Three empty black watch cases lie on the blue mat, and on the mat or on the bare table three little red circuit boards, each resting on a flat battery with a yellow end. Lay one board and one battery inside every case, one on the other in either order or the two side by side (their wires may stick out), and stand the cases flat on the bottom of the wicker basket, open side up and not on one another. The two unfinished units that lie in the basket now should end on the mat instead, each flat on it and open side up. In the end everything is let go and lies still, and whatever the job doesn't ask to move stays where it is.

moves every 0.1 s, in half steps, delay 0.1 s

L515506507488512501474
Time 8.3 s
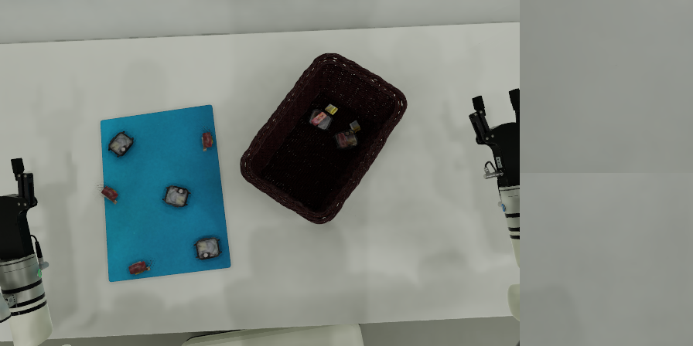C575 R597678332479479596597510523060e590653233 L403672302483466592597478510060e436653213

L529514512476522504474
L537524509469522508484
L538528507469522508500
L537526509469522510500
L535526511469522512500
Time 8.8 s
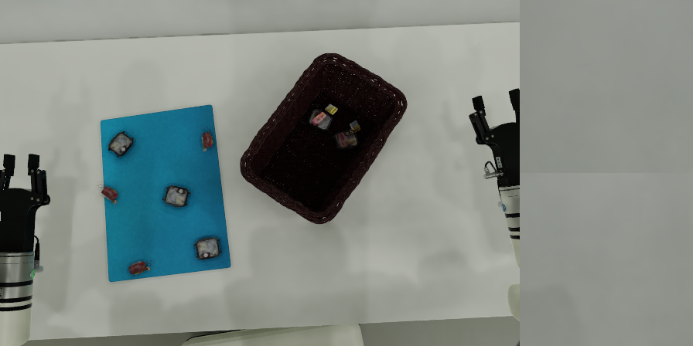C575 R597678332479479596597510523060e590653233 L413676306506488599598483492035e444655203

L539528511467520511500e486496455
L539526511467518513500e476492454
L536530507469516516500
L534532507468516517500
L545532510466514517500
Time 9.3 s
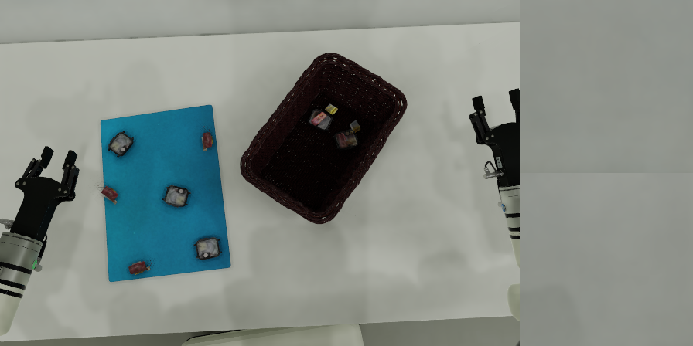C575 R597678332479479596597510523060e590653233 L426683310524519595597488478035e440654195

L545532512466512519500e454484474
L549536510466508519500e445482481
L544538508466504521500
L522522506481502516500
L529518510485502517500
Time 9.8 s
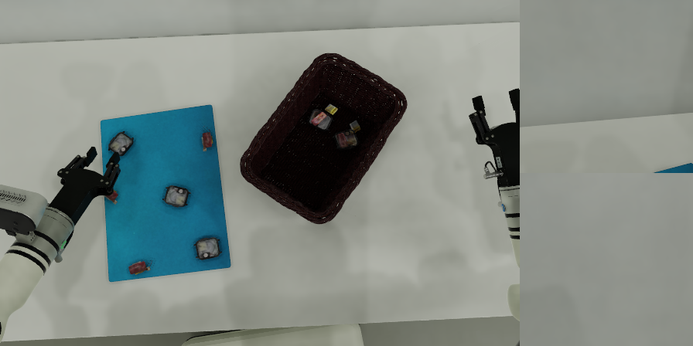C575 R597678332479479596597510523060e590653233 L438691312525548584596494474035e433652193

L547532510475496514500e509508535
L549522510481500510500e501506532
L539520511483496511500
L547534510475490512500
L553522510481494509500
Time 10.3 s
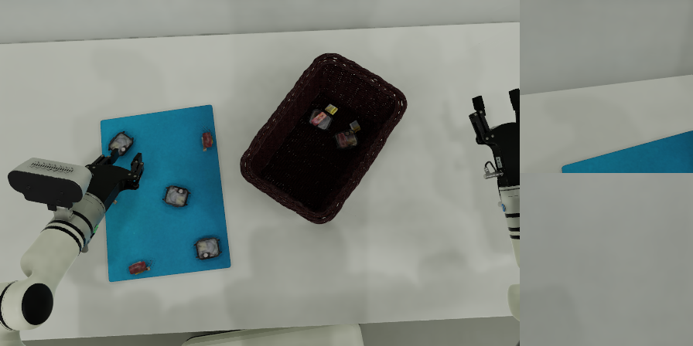C575 R597678332479479596597510523060e590653233 L448700313514567572598498482035e437654201

L553522508482490505500e534506545
L554534506478482504500e516500555
L546524508483490507500
L535518509487488507500
L536524503486482503500e496490552
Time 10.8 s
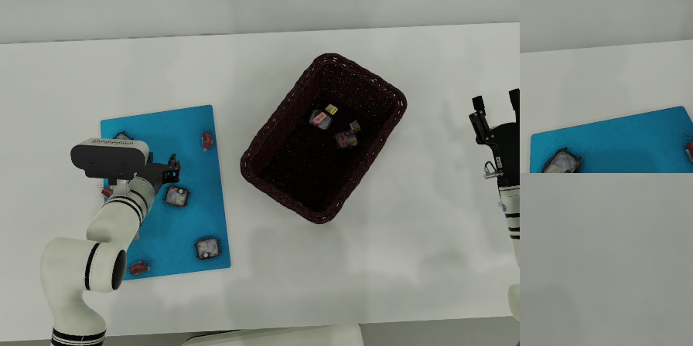C575 R597678332479479596597510523060e590653233 L459708314503579561600499497035e445655214

L540520505488488503500e496488554
L515510507494492503500
L516508505494494502500
L520512502492490499500e502492530
L520510502494492502500e497490532
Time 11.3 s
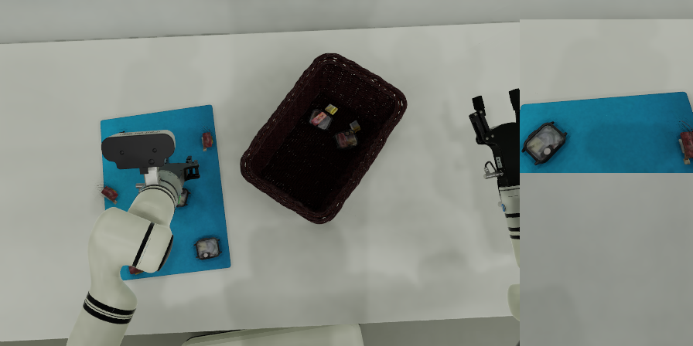C575 R597678332479479596597510523060e590653233 L466712314497584554600499508035e445653223

L514506503496494502500
L510506503498494502500
L514506501498494500500e494490524
L514508501496494500500e490488529
L508506503496496502500
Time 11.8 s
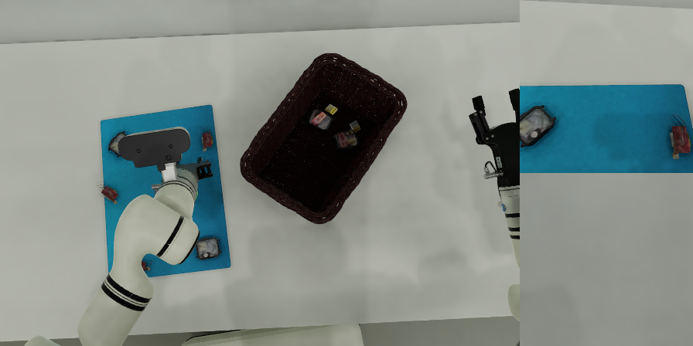C575 R597678332479479596597510523060e590653233 L469715314493586550599500514035e446651228

L506502502
L506500500
hold
hold
L503502506
L505504510
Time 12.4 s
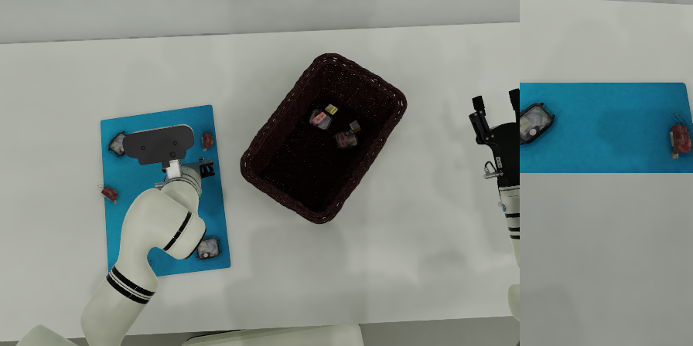C575 R597678332479479596597510523060e590653233 L469715315492587549599501515035e445649232

L507504513
L507504513e482484529
L507504513500498500500e475480534
L499500516
L503500514
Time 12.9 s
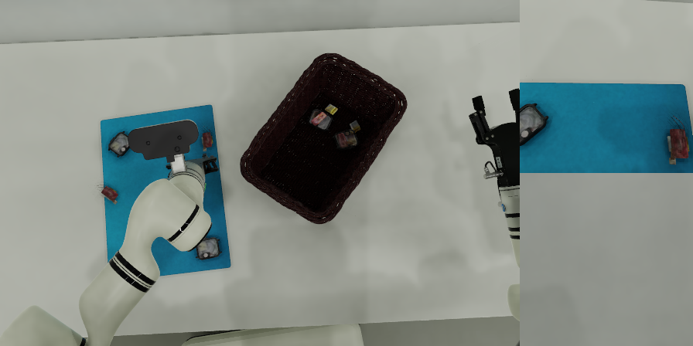C575 R597678332479479596597510523060e590653233 L471717318491587549599501516035e444647237

L505504512
L505504512e484480527
L507502513e481476531
L501500518502500500500
L501502514
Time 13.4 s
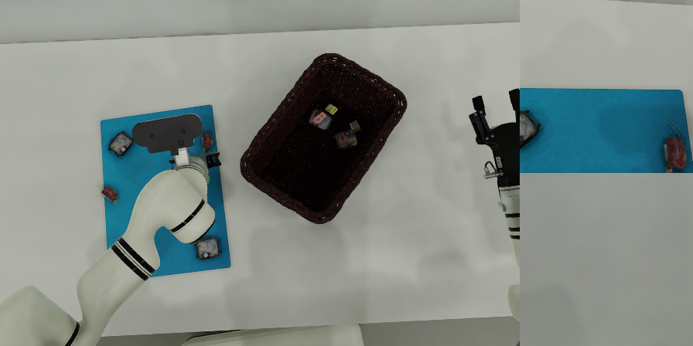C575 R597678332479479596597510523060e590653233 L471718321491587549599501517035e442643242

L505504510
L507504513e498478526
L509504511500498500500e496476530
L503500516
L505502516
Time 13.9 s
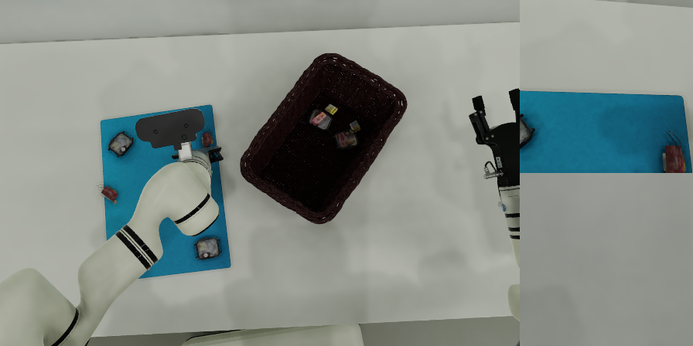C575 R597678332479479596597510523060e590653233 L472719323490587549598501518035e443640246

L505504510
L507504509
L507504511e504482520
L507504511e502478522
L505500516500500500500
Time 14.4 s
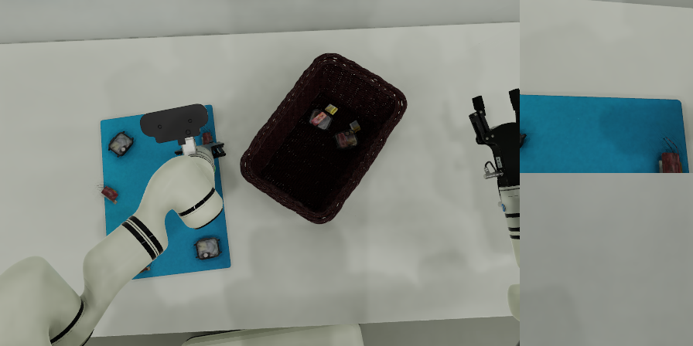C575 R597678332479479596597510523060e590653233 L474721326491587549598500518035e445638249

L505504514
L509504511
L509504509500500498500
L507506513
L507506511e511484517
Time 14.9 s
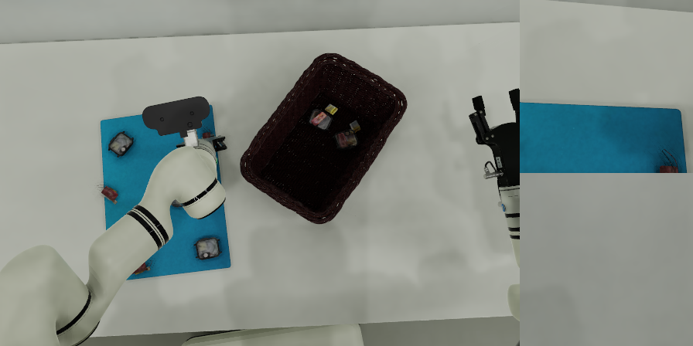C575 R597678332479479596597510523060e590653233 L474722329490587548598500520035e447635251

L509506509e511482517
L505504512502500500500
L503504510
L506506504
L504506502
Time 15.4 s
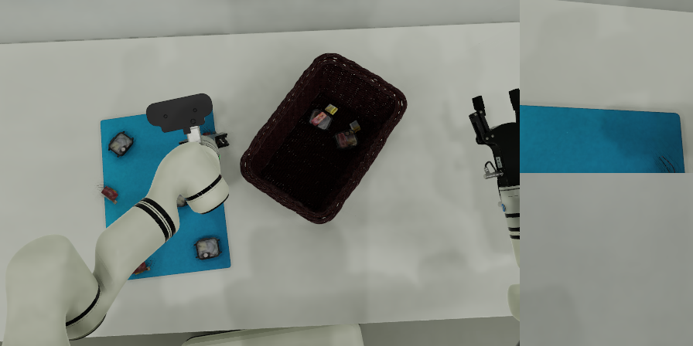C575 R597678332479479596597510523060e590653233 L475724331490587549598500520035e450633253

L502506500
L504506500e505490508
L504506500e505488510
L502502504
L500504502
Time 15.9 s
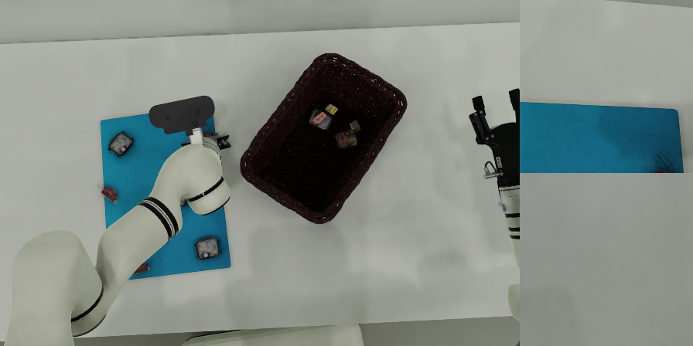C575 R597678332479479596597510523060e590653233 L475726331490587549598500520035e451632254

L500506500
L500500500
L500500500
hold
hold
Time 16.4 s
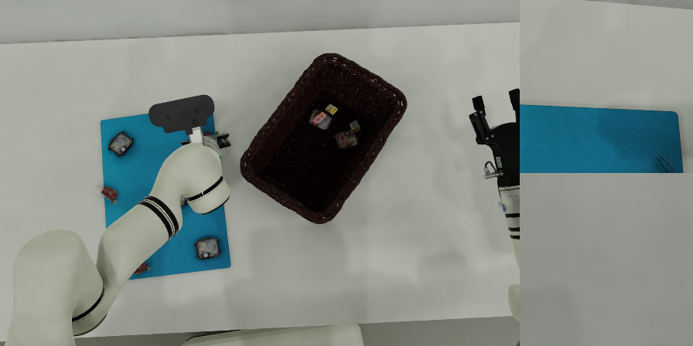C575 R597678332479479596597510523060e590653233 L475726331490587549598500519035e451632254

L498502500500500500477
L498502500500500500477
L500500500500500500485
L500500500500500500492
L500500500500500500492
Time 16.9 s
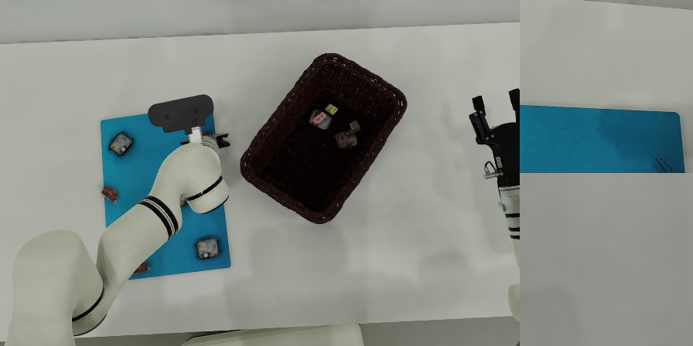C575 R597678332479479596597510523060e590653233 L475726331490587549598500520019e451632254

L500500500500500500493
hold
L500502500
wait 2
L502490500
L500480498
L498470500
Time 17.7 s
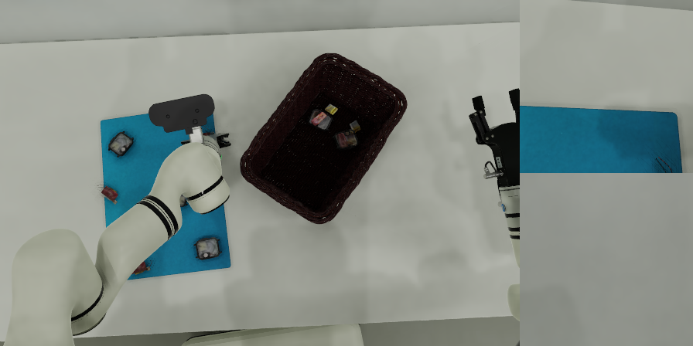C575 R597678332479479596597510523060e590653233 L476724331491587549598499519019e450631255

L492468501e479478514
L494480502e487482513
L496490506
hold
hold
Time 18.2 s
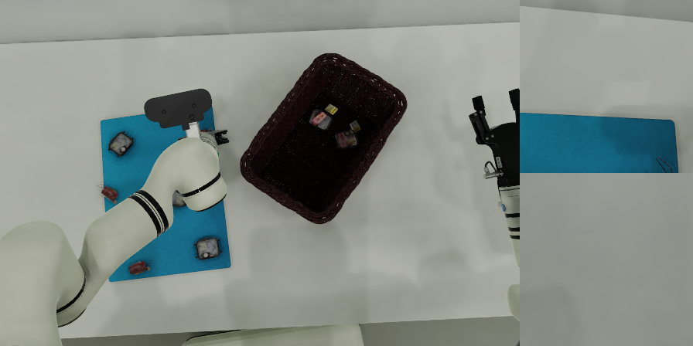C575 R597678332479479596597510523060e590653233 L475720331490587549598500519019e444629256

hold
L488486497500504500490
L475474490500510500490
L443478483500516502490
L424488478500520502490
L424492478500518500490
L426496478500520500490
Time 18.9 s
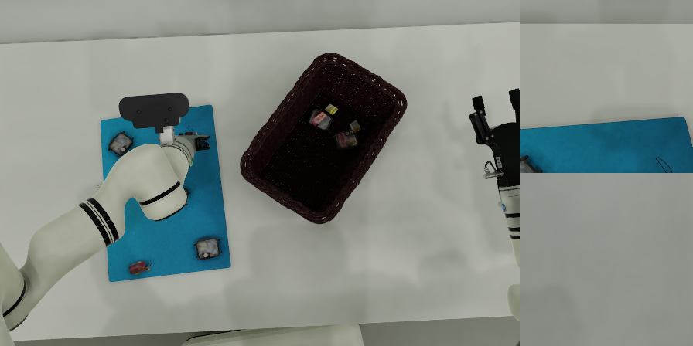C575 R597678332479479596597510523060e590653233 L464715327498586550600500503019e428626252

L426498476500524500490
L434500479500520500490
L434498479500520500490e439484459
L434498477500524500490e441480457
L436502479500516500490
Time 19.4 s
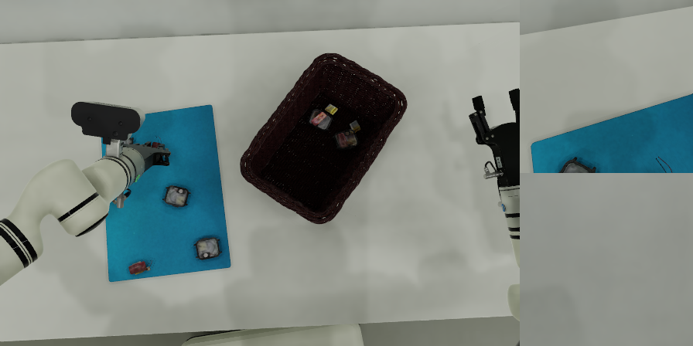C575 R597678332479479596597510523060e590653233 L449714321510586549598501478019e411620244

L443504481500514500490
L451504484500516498490
L447502486500512498490
L453500488500510500490
L464500493500506500490
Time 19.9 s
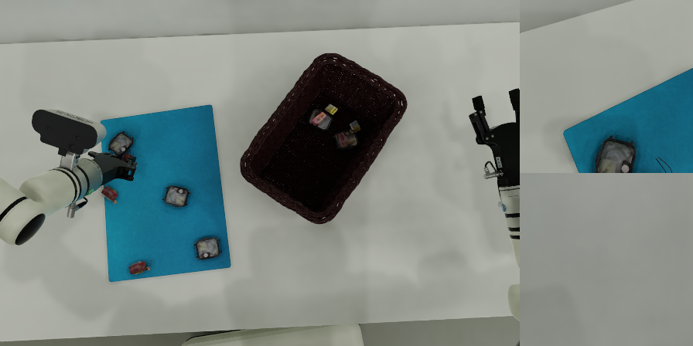C575 R597678332479479596597510523060e590653233 L437716316517587547593501464019e404615239

L474506496500504498490e493508485
L480512496500506498490e497518484
L483516491
L491510491
L492506495498502500490
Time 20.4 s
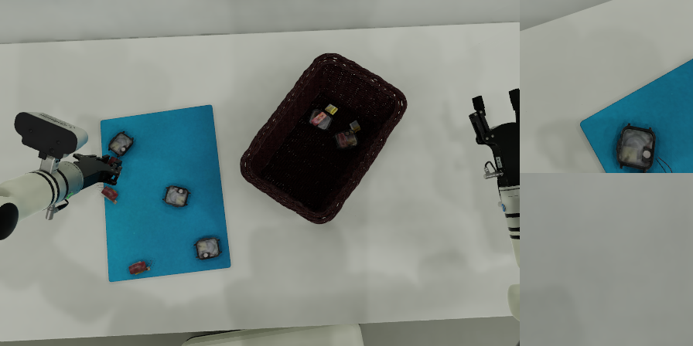C575 R597678332479479596597510523060e590653233 L432717316520586546592501460019e402616237

L490508495498504500490
L488510495500502498490
L489512493500502498490
L491512493
L496506496
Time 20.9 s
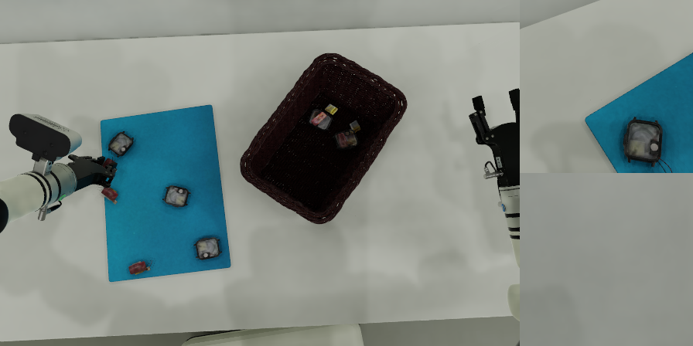C575 R597678332479479596597510523060e590653233 L429719315521586546590501457019e402618235

L500502496
hold
hold
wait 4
L505502518
L509504537
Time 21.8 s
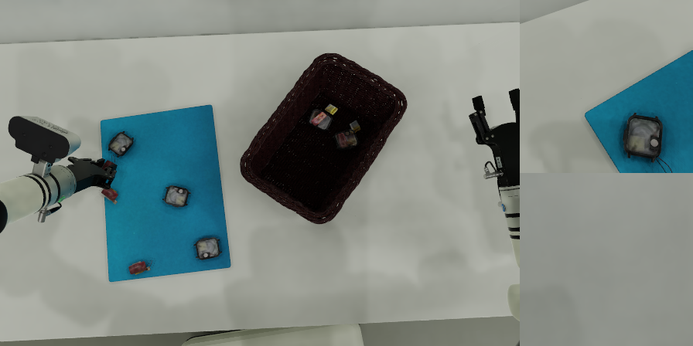C575 R597678332479479596597510523060e590653233 L429720315521587545590501457019e404619237

L520506552
L526508556
L525510542
L526508530498500498490
L516510519
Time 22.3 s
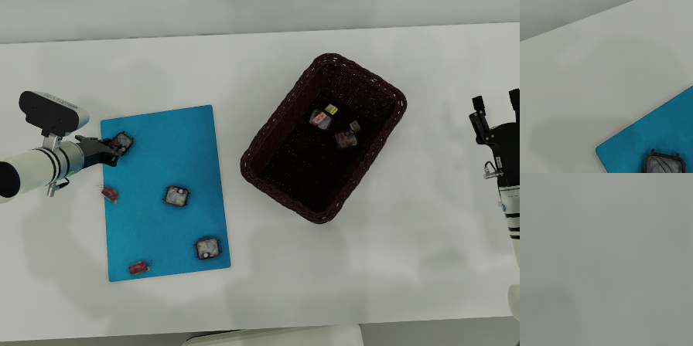C575 R597678332479479596597510523060e590653233 L431722326520587545591501458019e412623244

L513506515
L509508507
L508506505
L508502503500500500534
L508498503500500500534
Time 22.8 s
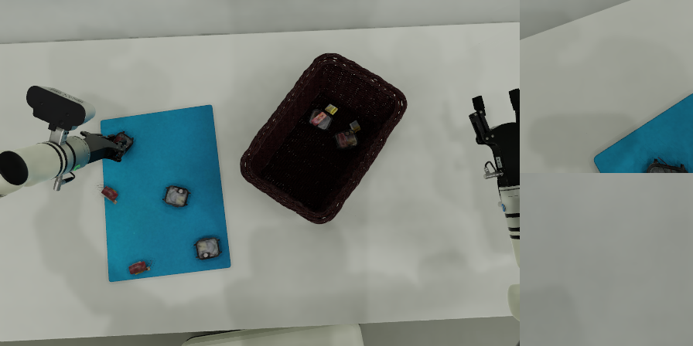C575 R597678332479479596597510523060e590653233 L433724328521587545591500458027e417625246

L504498502502502500525
L500498502500500500507
hold
hold
L502504502
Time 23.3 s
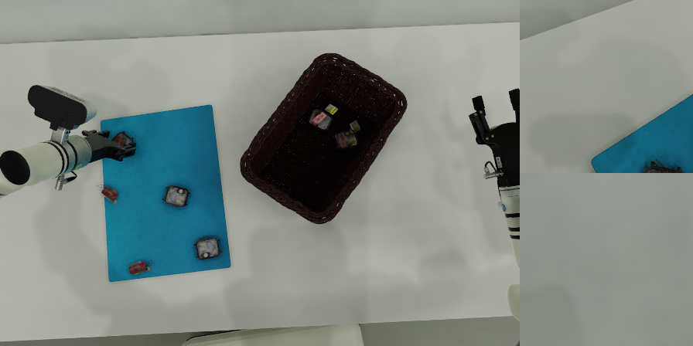C575 R597678332479479596597510523060e590653233 L433723328521587545591500458052e417625247

L502508502
L506510500
L506508500
L504504500500500500475
L504500500500500500475
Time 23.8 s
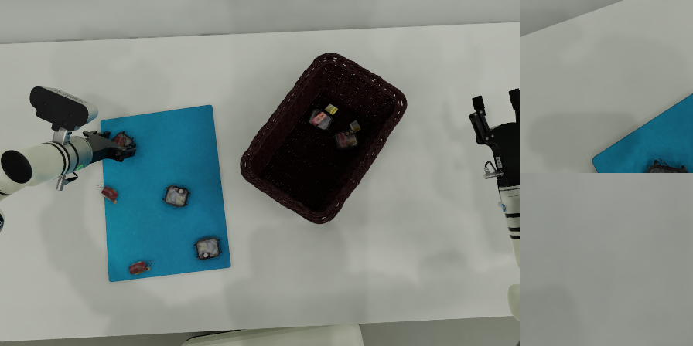C575 R597678332479479596597510523060e590653233 L433725329520587545591500458043e419626247

L502500500500502500484
L498500500500500500490
L502500500500498498490
L502500500500500500490
L502486500
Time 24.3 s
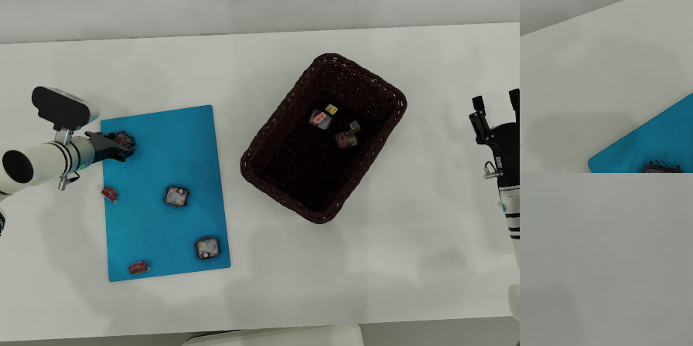C575 R597678332479479596597510523060e590653233 L434725329521587545591500458038e417625247

L508472499
L522452498
L531444494
L518462499504504502490
L499482508504504502490
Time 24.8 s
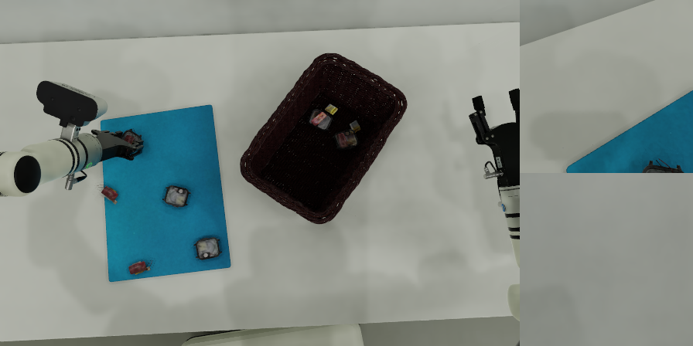C575 R597678332479479596597510523060e590653233 L440715328521586545591500458038e412619247

L494498500
hold
hold
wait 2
L518490497
L535478495
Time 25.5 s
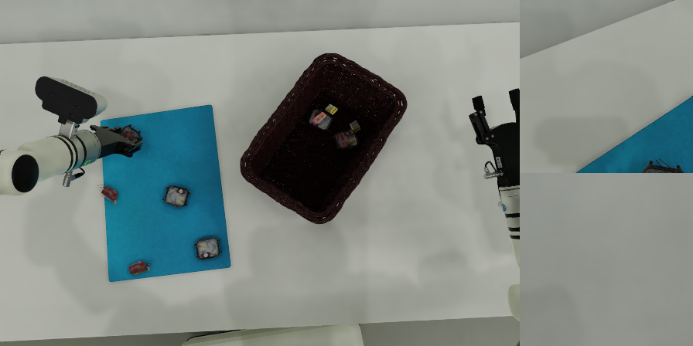C575 R597678332479479596597510523060e590653233 L441715327521587545591499459038e411615248

L562458497
L579444496504506502490
L578446498504508502490
L564456499504506502490
L559464495502504504490
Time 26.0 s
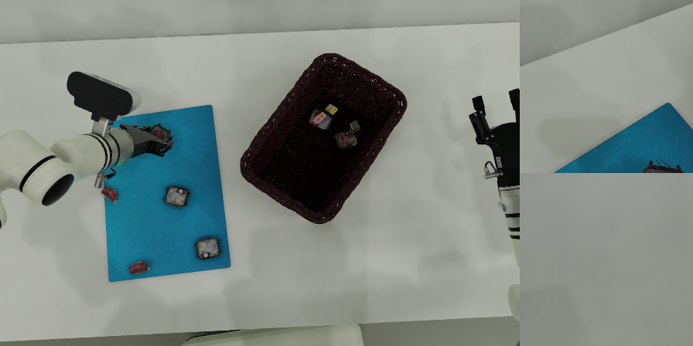C575 R597678332479479596597510523060e590653233 L458704325522587545591499458038e412608252

L536478497
L540480499e509506507
L555476492e515508509
L571472488500504500490
L541484493
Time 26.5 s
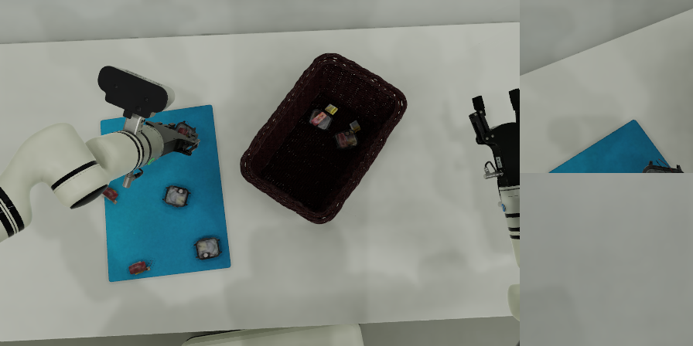C575 R597678332479479596597510523060e590653233 L471698323521587545590500457038e416606255

L544484498
L557484493
L579476490502506498490
L549484494
L545492494
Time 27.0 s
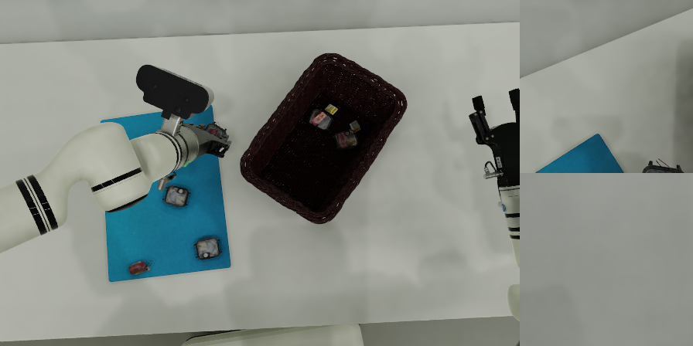C575 R597678332479479596597510523060e590653233 L484694321523587545589500455038e423606259

L559494493e541520513
L581492491e551524516
L549498492
L545508492500504502490
L557516495
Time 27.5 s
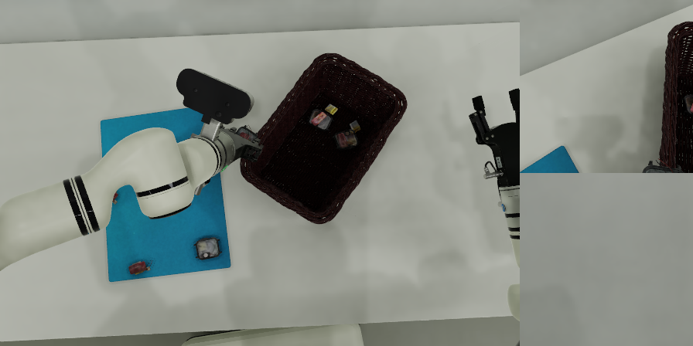C575 R597678332479479596597510523060e590653233 L496694320522587545590501456038e432610262

L577520488
L565534487
L557548489500504500490e551546492
L553554488e549548488
L543564487
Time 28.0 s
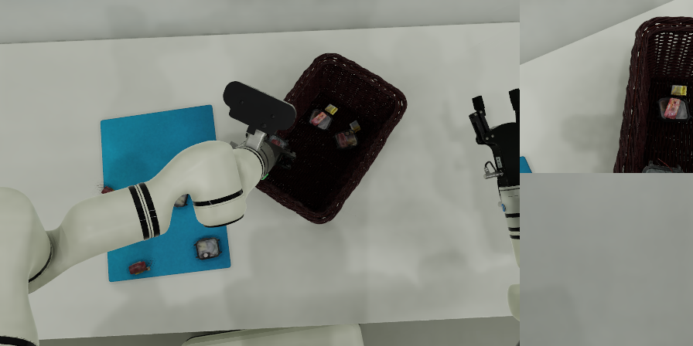C575 R597678332479479596597510523060e590653233 L511703318522587545589501454038e445617262

L531570488
L523564492498504500490
L519556491
L513552493
L509544493
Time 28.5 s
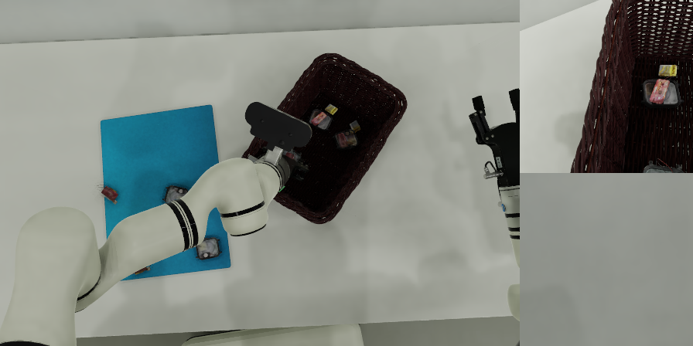C575 R597678332479479596597510523060e590653233 L516718317523587544588500453038e453625259

L506532497
L504520498
L502516496
L502510496500500500514
L500504496500500500509
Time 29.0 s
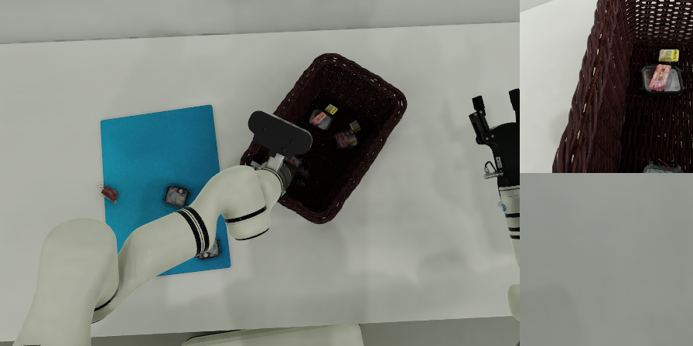C575 R597678332479479596597510523060e590653233 L517723317523587544588500453040e456628257

L500500498500500500506e501488508
Le501486510
L502478502
L500464498502502500500
L489434491502508500500
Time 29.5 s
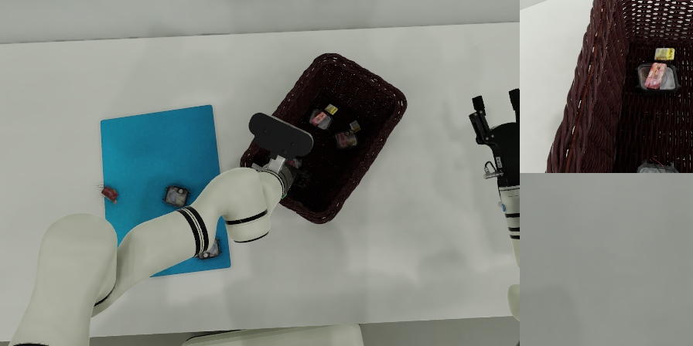C575 R597678332479479596597510523060e590653233 L517720315524587543588500452047e453624259

L483406485500514500500
L469414481500514500500
L458432478502514502500
L467468485500506502500
L480494498
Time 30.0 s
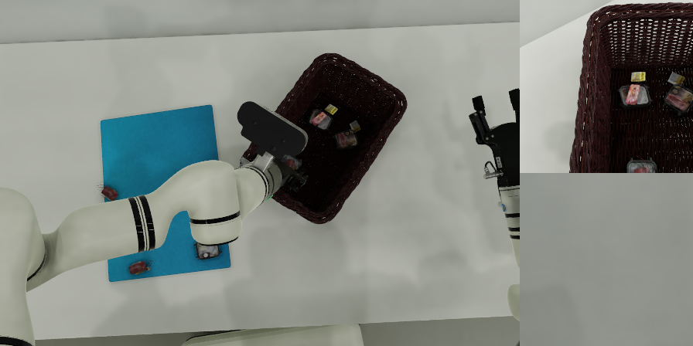C575 R597678332479479596597510523060e590653233 L513701311530586542581500442047e441615263

L492506495
L497506494
L497506494
L496504496
L498502496
